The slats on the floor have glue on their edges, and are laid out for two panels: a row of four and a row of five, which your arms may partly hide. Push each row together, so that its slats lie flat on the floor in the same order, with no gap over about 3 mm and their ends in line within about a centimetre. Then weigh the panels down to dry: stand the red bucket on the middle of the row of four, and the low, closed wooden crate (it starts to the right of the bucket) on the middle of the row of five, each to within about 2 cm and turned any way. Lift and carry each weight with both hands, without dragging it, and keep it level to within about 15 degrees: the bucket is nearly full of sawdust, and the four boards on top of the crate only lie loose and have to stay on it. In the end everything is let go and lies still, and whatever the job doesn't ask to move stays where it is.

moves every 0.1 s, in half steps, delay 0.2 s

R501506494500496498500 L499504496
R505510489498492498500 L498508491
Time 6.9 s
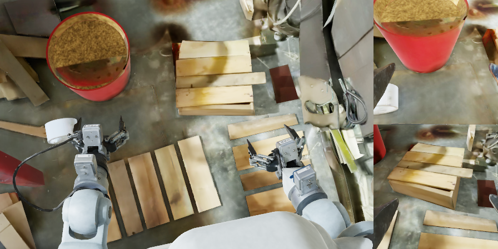C578 R543805316471562573592497539102e603729177 L441803321497556583600500504102e438750169

R513526472495480493489 L494518480494500501493
R521534464496472491489 L488526471492500500493e478484489
R527544455494468488483 L486534462492500500486e473478482
R528548451492466488489 L484544453489502502489
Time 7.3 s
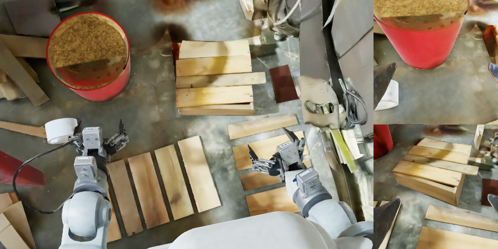C578 R544808311463564567586495551094e610725179 L440806318497558581600499504097e436749167

R530548451493466486484 L486552445487502501483
R530548451495466487489 L480550444487500501488
R528546451494464488484 L482550443486500499482
R530548451494464488489 L480550444488500499488
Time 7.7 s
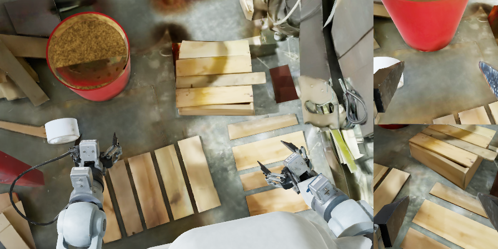C578 R547817301453570554570491571076e622718186 L437815308498564577600500503078e433744163

R529548453495466487484 L478552444487500501482
R528548451493466486489 L480552442485500501488e475474484
R524546450494464488484 L482550443487500501482e472474487
R525544452494464488489 L482550443487502501488
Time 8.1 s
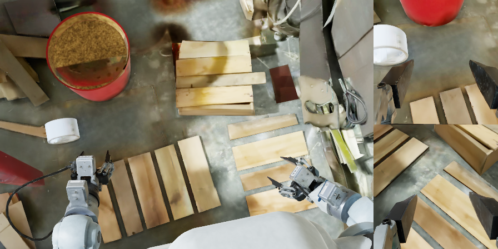C578 R551827290447576538548490587058e631714195 L433825298498571571600500503059e430740159

R526546450492466488484 L485554439485502501483
R525544454494464490489 L482552443487500501488
R525546452494464490484 L480550442487500501482
R527546455494466488489 L480550442485500501487
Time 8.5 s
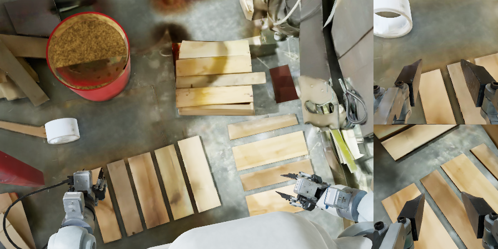C578 R555835279445581521523491597040e636712204 L430834287498576565600501502040e427736157

R523544452494466488484 L480550444487500501482
R523544454494464488489 L480550442488500499488
R514528473497480493493 L486532462492500500493e484488500
R513524478497482493488 L487526468492500500490e483490502
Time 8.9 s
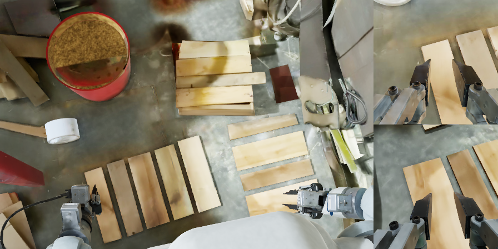C578 R559845268449586504496494600022e639713212 L427844276499582558600501501019e425734156

R515528469495476493490 L491530467492502500491
R516526473497478493493 L492530465492502500494
R513522478497482495494 L494524472
R511518480497486495495 L496516481496500501500
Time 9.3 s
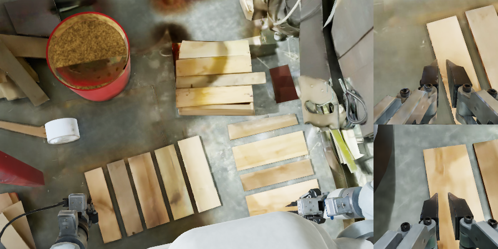C578 R562850262453588495482496598012e639715216 L425849270499584554600501501009e423733156

R511516486499488496500 L498514483
R509514486498490498500 L497512487
R507512487498492498500 L497512487
R506508491498494498500 L501510488496500499500
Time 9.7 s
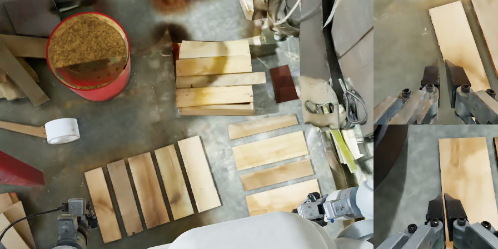C578 R564853258456589490473498596004e639717218 L424851267498585552600501501009e423732156

R504508491498492498496 L500508490496500499492e489496504
R506510491498492498500 L500506492498502500492e487496503
R504510491498494498500 L497506495
R501506494 L499504496
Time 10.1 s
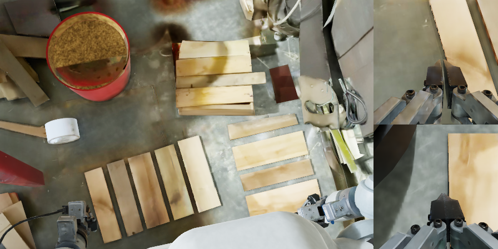C578 R565855256458590487468499595000e639718219 L423853265499586551600501501000e422732156

hold
hold
hold
R500512500 L502514498
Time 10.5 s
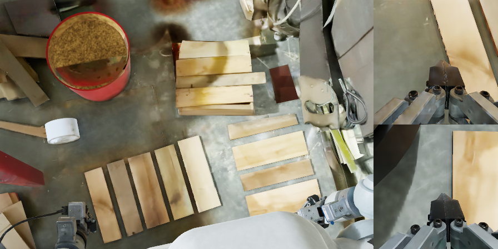C578 R565856256459590486466500594000e638719220 L423853265499586551600501501000e422732156

R500522500 L504526499
R498530500 L504534501
R498532502 L503534503
R499528506 L509528504
R497522512 L515522506
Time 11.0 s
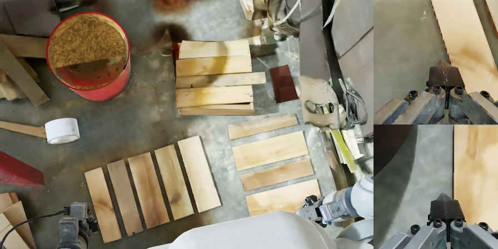C578 R565861256459590486466500594000e636723219 L424859265499586551600501500000e423734158

R497512522 L524510510
R493504529 L530504511
R492500535 L536500514
R490500535 L540500513
